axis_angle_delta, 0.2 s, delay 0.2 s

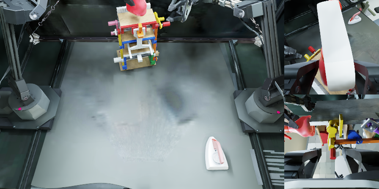R 327 -91 244, -68 73 3, -5 0 -100, 39. L 244 39 369, -35 -59 -73, -84 54 -3, 46. Camera -428 0 810, 54 2 -84, 2 -100 -1

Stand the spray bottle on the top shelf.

right position: 0.0 0.0 0.0; rotation: -0.44 0.84 0.31 0.1; gripper: 3.9
left position: 0.5 -0.1 -1.6; rotation: 0.22 0.96 -0.16 2.4; gripper: 0.1
